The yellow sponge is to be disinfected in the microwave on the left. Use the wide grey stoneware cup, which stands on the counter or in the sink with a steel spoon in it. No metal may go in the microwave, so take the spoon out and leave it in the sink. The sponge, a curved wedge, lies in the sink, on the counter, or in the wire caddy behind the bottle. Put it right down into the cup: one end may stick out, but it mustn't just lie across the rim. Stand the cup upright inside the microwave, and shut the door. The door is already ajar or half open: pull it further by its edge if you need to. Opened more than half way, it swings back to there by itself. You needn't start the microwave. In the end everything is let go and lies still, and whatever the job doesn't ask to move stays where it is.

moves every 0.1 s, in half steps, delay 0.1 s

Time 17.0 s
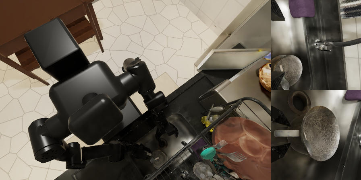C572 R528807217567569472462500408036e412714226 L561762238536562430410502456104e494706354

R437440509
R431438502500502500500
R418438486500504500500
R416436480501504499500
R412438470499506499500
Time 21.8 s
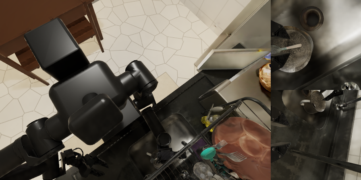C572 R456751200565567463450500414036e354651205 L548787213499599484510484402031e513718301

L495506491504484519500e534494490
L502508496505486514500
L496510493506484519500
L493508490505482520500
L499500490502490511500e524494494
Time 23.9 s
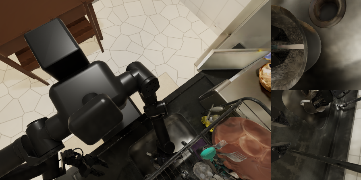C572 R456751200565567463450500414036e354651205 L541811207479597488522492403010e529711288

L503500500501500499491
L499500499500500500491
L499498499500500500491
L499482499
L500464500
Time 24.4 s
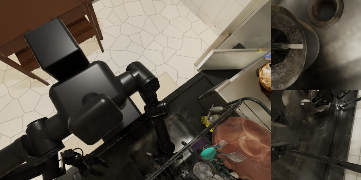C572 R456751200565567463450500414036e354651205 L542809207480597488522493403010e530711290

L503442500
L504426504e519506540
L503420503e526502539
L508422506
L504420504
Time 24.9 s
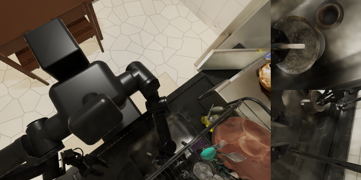C572 R456751200565567463450500414036e354651205 L543791208480597489522493403010e532713296

L503418500
L503452500e524494513
L501486499e521494508
L507502504
L504498499
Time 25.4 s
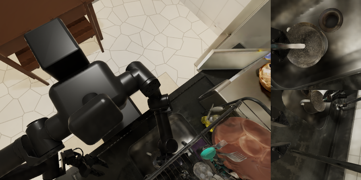C572 R456751200565567463450500414036e354651205 L543781208480597488522493403010e536712300

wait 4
L505494514500508497491
L512488530500518492491
L524490549502524484491
L532494560504524477491e553480554
L545512557504516472491e551478551
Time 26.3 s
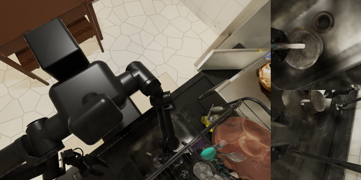C572 R456751200565567463450500414036e354651205 L547778215488599490507491401010e539711305

L556526548505510468491
L554534537504502469491
L547542533502498470491
L544544535502498470491
L544546538502498470491e501500521
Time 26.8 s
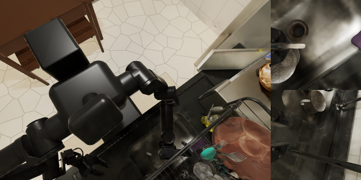C572 R456751200565567463450500414036e354651205 L561785223517598492502491400010e545709314

L542544545502500473491e503498524
L541542549504502475491
L539540554505504476491
L533540559506506478491
L532536566505508479491
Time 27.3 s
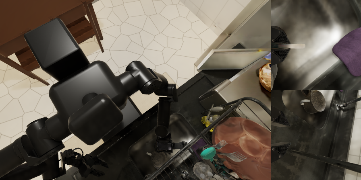C572 R456751200565567463450500414036e354651205 L573794233540591492498492400010e545709321

L527532570505510482491
L525530573506512483491
L522528570506512483491
L520534569508512485491
L520540569508512485491
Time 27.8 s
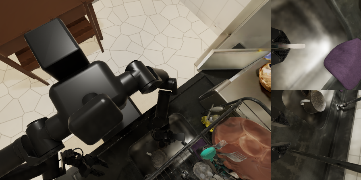C572 R456751200565567463450500414036e354651205 L580801248553584489487496401010e545707329

L513526546506506492491
L506534533504502496491
L508538520502502496491e477514502
L503542524503504494491e475514499
L497526517
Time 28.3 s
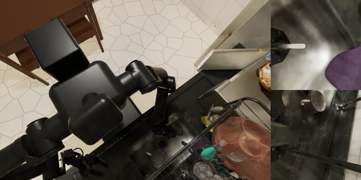C572 R456751200565567463450500414036e354651205 L583809256558581488482499402010e543708332

L498522510
L500524503
L497524503
L497518500
L499516499
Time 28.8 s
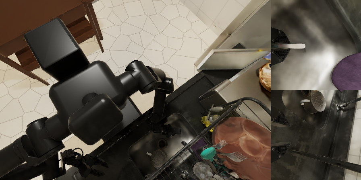C572 R456751200565567463450500414036e354651205 L582814257558581489481500402010e540709331

L500516500
L500516500
L500516500
L500510500
hold
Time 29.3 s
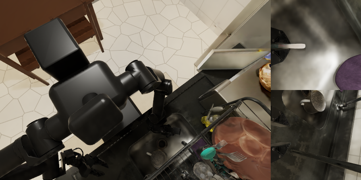C572 R456751200565567463450500414036e354651205 L583817257558581489481500402010e538711329

hold
hold
L500502500499500496491
L500502500498500489491
L496506501499500493519
L493506501500500500519
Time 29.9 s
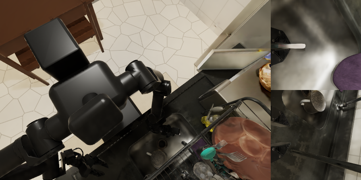C572 R456751200565567463450500414036e354651205 L583818256562578488481500402012e537712328

L500502503500498500516
L500500503501500499507
hold
hold
hold
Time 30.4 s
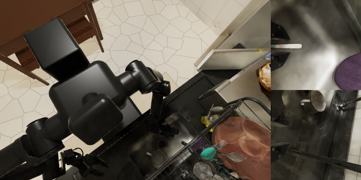C572 R456751200565567463450500414036e354651205 L583818257562578488481500402028e537711329

hold
L499480501
L497460503
L510434499499504496500
L521418499499508493500
L552418497498516486512
L577424494496522479512
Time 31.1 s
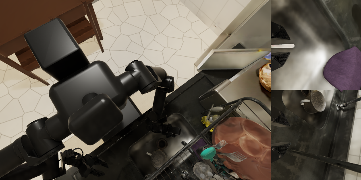C572 R456751200565567463450500414036e354651205 L586802256565574484476500403031e544706335

L585428491501522477516e539462530
L583428486502522479511e539462524
L583428477503520483513
L584430473508520485509
L588424459509518486511
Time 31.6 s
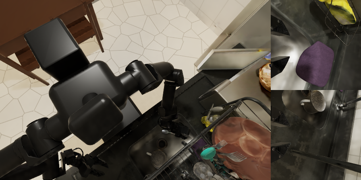C572 R456751200565567463450500414036e354651205 L606786252572564473458509410051e554696339

L585424456510518488508
L582422450512516489510
L584422449513514491507
L581422449513514491510
L581424457514512489507
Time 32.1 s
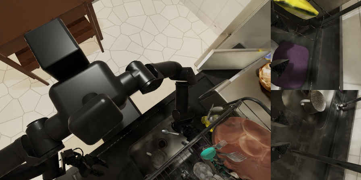C572 R456751200565567463450500414036e354651205 L625770242573562471446524419064e565687335

L574436477520508489512
L568444494526504490510
L544464508520498492515e509494478
L524480511511496495511e500504489
L504498513510496499507
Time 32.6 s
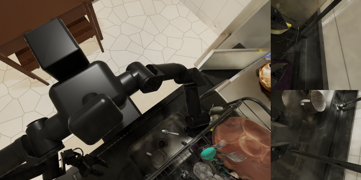C572 R456751200565567463450500414036e354651205 L638759242576561480447542427082e570683329

L501504516510496499500
L505498511509498497500
L505498511509498497500
L505498511507498499500
L503500506
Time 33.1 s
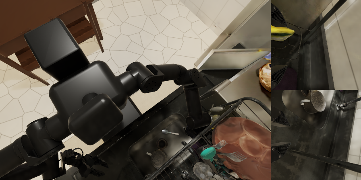C572 R456751200565567463450500414036e354651205 L639760246578561487449549429084e569683328

hold
hold
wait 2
L511506506504496496495
L525514512509492495495
L535522514511490495488
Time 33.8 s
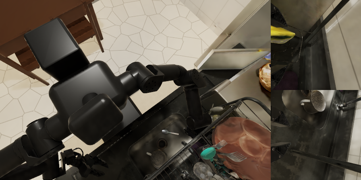C572 R456751200565567463450500414036e354651205 L641761248579560491452553430081e569684325

L546524517513490493490
L542524518511492498488
L535522520511496503492
L532516519510498507491
L528514521508500509494
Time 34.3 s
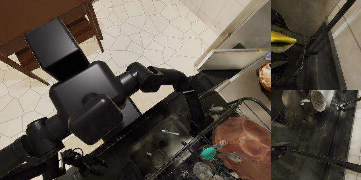C572 R456751200565567463450500414036e354651205 L651768254579561502456560433066e569686318

L518512516504498507495
L509514516503496506500
L501510507500498503488
L500504500499500501494
L499500499499500501488
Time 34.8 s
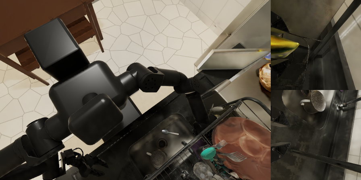C572 R456751200565567463450500414036e354651205 L653770257577564505454560434055e570686316

L499500499500500500488
L499500499500500500488
L499500499500500500488
L500500500500500500488
L500500500500500500488
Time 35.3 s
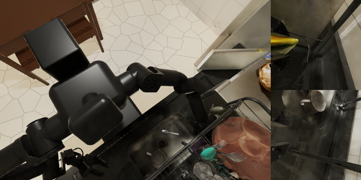C572 R456751200565567463450500414036e354651205 L653770257577564505454560434042e570686316

L500500500500500500488
L500500500500500500494
L500500500500500500494
L497490491497502497494
L498480483496506496504
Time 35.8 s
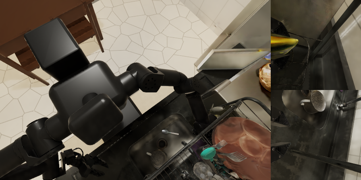C572 R456751200565567463450500414036e354651205 L653770256577564504454559434041e570685317

L498468477493508493500
L499460473492510491500
L498476483495506494500
L500492497
hold
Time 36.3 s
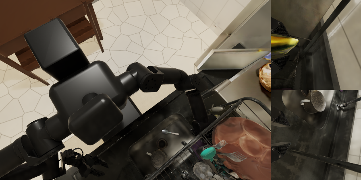C572 R456751200565567463450500414036e354651205 L652764251580560497453559434041e570684320

hold
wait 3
L495490491494502497500
L491480481490502493500
L481472471486502491500
L474468464482504490500
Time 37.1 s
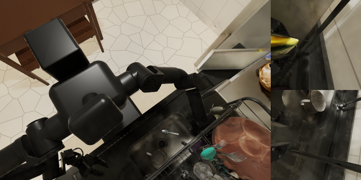C572 R456751200565567463450500414036e354651205 L651760248583556493455556430041e570684323

L467472459473504498500
L463480461469504505500
L463490466467504512500
L461502470467504517500
L451512489470502517500
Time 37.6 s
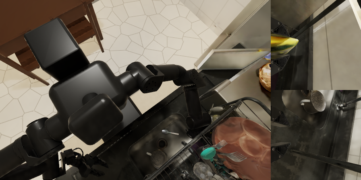C572 R456751200565567463450500414036e354651205 L642754237579555474451532419041e568684329

L439520499471500516500
L433534519484500512500
L435538533493498510500
L438538539497496506500e473514536
L439538541498496504500e473518533
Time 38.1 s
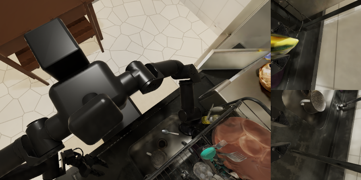C572 R456751200565567463450500414036e354651205 L628759240575557467451515414041e565685338

L435540542
L435538542503498503500
L438532542
L435532539507502502500
L435528542510504502500
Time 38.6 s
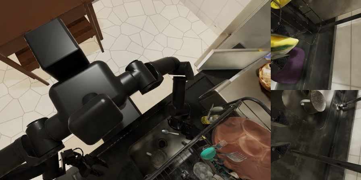C572 R456751200565567463450500414036e354651205 L613766250575558469452515413041e560687345

L436524540511506500500
L436522540513508499500
L435522542514510498500
L435518542517512498500
L435518542520512498500
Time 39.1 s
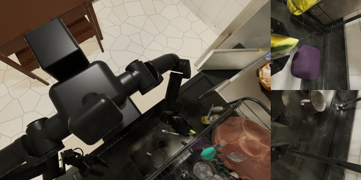C572 R456751200565567463450500414036e354651205 L598770260574560470447526419041e559685350

L436514540521514496500e491494520
L435512542521516496500e489494521
L435512542521514496500
L435512542521514496500
L434514540521516496500
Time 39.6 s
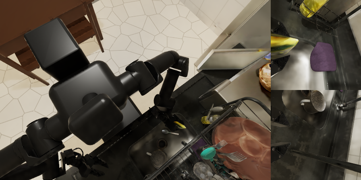C572 R456751200565567463450500414036e354651205 L583772269574562473440542432041e557683354

L435512542521516496500
L460508527513508499500
L465508522511508500500
L464506523514510498500e483508514
L458508526514510498500e477510516
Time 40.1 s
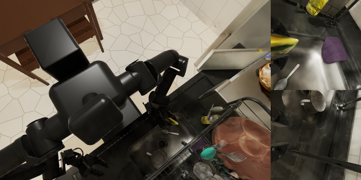C572 R456751200565567463450500414036e354651205 L572774277573563474435553446041e556683356

L473506518506504500500
L477506513506502500500
L480504511507504499500
L477506511507506499500
L481504509504504499500
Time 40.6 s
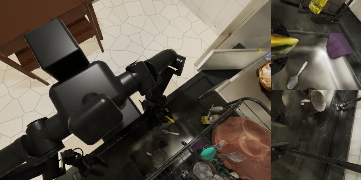C572 R456751200565567463450500414036e354651205 L567775280573563475434557451041e553684358

L481504509506504500500e480508514
L484504509506504500500e478508515
L483504511
L483506511504502502500
L489504505
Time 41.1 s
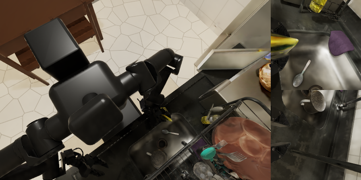C572 R456751200565567463450500414036e354651205 L563775282573564476433559455041e550685360

L494502503
L496502501
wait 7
L500506500501498499500
L499512501501496499500
L499508499
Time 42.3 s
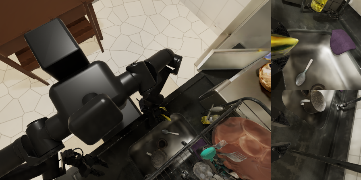C572 R456751200565567463450500414036e354651205 L562777283573565477433560456041e549687360

L500508497501496499500
L500512497e466522507
L499514496500494500500e459526509
L497514506501492501500
L497514503501494499500
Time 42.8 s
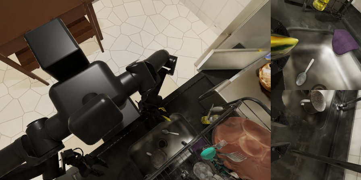C572 R456751200565567463450500414036e354651205 L561779283574564481435560454041e542691360

L501514501501494499500
L500514497501494499500e462524503
L500512497e457522504
L496516501501494501500
L498518504
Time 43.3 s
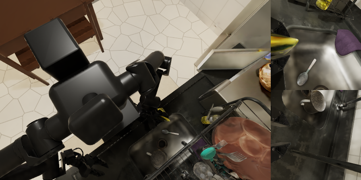C572 R456751200565567463450500414036e354651205 L561782283576563485438562452041e536695360

L499514501
L500500500
L500500500
hold
hold
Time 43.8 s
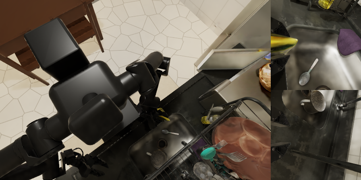C572 R456751200565567463450500414036e354651205 L561784283575564485438562452041e535696360

L503500500500500497514
L503500500500500497508
L500500500500500500505
hold
hold
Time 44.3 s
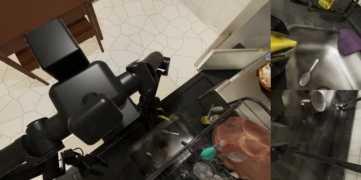C572 R456751200565567463450500414036e354651205 L561784284576564486438563452049e535696360

hold
L501496501500500500508
L501492504500500500508
L498492507493504498508
L494496511487510498500e489474532
